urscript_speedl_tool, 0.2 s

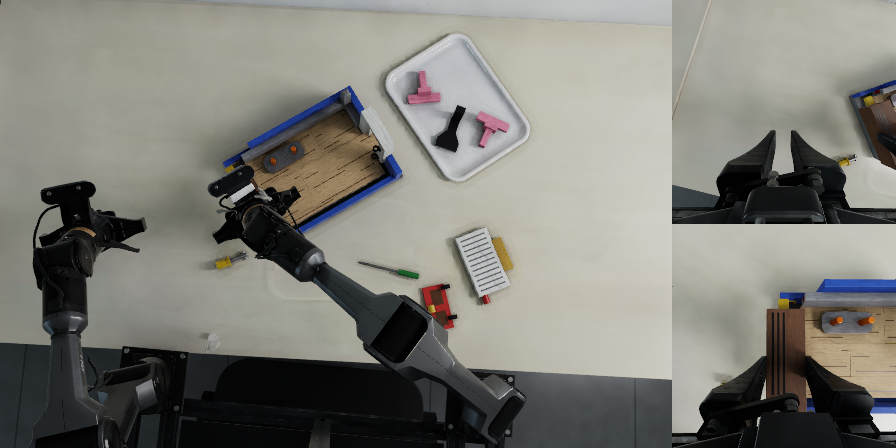R -151 1239 208, -20 92 33, 86 1 51, 50. L -392 1152 170, -7 91 40, 99 0 17, 22. Camera 1315, 0 99 14, 100 0 0

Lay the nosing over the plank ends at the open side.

speedl(in_tool([-0.001, 0.001, 0.002, 0.00, 0.00, 0.00]), a=5) # right
rq_move(231) # right
speedl(in_tool([-0.003, -0.003, 0.000, 0.00, 0.00, 0.00]), a=5) # left
rq_move(198) # left
